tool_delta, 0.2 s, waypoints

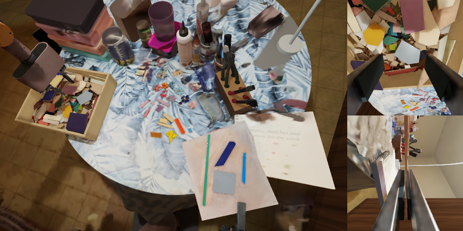R 140 631 -85, 15 0 99, 0 -100 0, 2. L -488 588 337, 5 100 -7, 41 5 91, 53. Camera 734, -10 94 32, 99 11 0

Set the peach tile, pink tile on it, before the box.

R446494512500490499498 L544513517499497488501
